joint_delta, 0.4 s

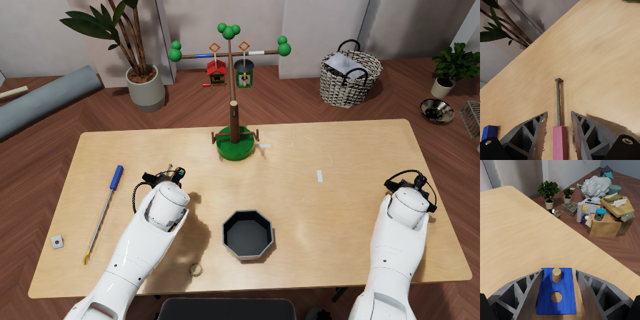R joints -65 -77 112 -56 10 27 -13, 560 -534 28, 64 -50 -58, -61 -79 0, 32. L joints 69 -69 -63 -79 0 52 7, 583 228 36, 74 19 -65, -26 -81 -53, 21. Camera 5 -15 974, 57 1 -82, 1 -100 -1

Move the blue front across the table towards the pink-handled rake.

R515507495541498477509496 L504503496482501510504501
